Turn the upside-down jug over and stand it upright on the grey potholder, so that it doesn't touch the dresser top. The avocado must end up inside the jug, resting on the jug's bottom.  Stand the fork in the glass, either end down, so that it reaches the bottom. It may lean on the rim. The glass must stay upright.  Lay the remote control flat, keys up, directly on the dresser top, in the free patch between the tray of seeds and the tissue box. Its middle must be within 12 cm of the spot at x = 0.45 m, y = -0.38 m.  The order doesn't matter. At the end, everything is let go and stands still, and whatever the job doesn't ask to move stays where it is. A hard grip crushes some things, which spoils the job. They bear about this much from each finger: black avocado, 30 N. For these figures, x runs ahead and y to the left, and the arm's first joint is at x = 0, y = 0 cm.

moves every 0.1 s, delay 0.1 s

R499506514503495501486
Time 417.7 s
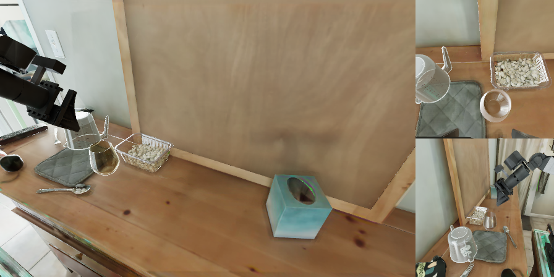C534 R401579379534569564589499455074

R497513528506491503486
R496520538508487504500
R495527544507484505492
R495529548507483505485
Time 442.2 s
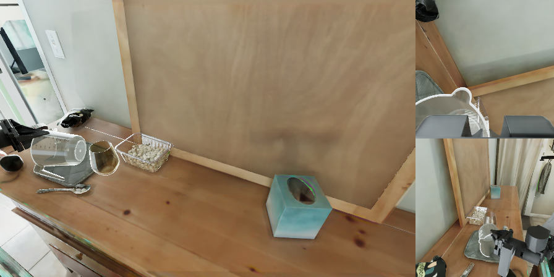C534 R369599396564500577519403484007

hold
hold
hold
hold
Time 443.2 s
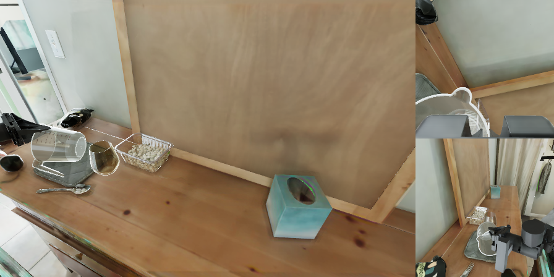C534 R371593399563507577526404488007

R512485501491494527493
R509497500488493527493
R508500499488492527493
R506498499490492528493
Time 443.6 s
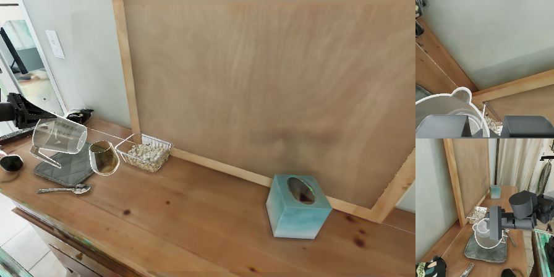C534 R376586402557527578550414493007

R505499500491492529493
R503501501491492529493
R502503501492492529493
R500503501493491529493
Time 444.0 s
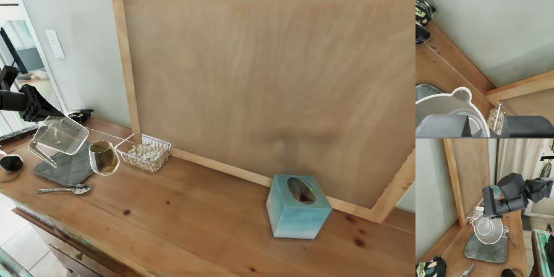C534 R382586403544547577572430502007

R499503501494491529493
R498502501495491530493
R497502502496491530493
R496502502496491530493
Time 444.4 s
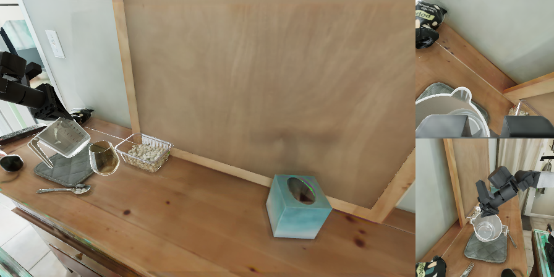C534 R386589404525563573588454509007

R496504503497491529493
R495505504497491529493
R495508504498491529493
R496509505498491529493
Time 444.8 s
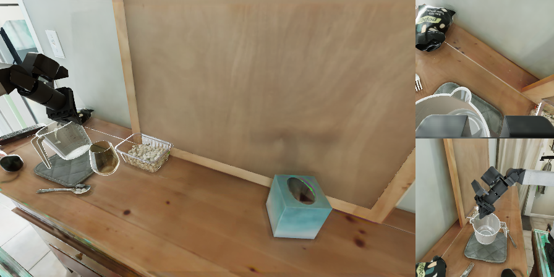C534 R390594405504572570597481514007

R493509504499492524493
R491506503501493518493
R487501502502494512493
R488498502503495509493
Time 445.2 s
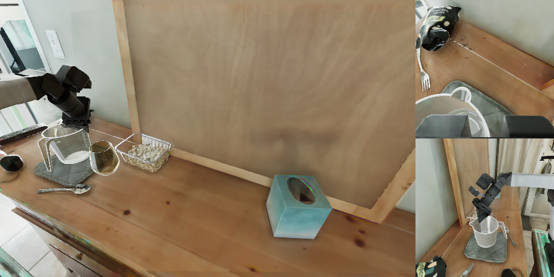C534 R393602406485574566598504517007

R491499502503496507493
R495501502502498505493
R497502503503499502493
R497501504503499501493
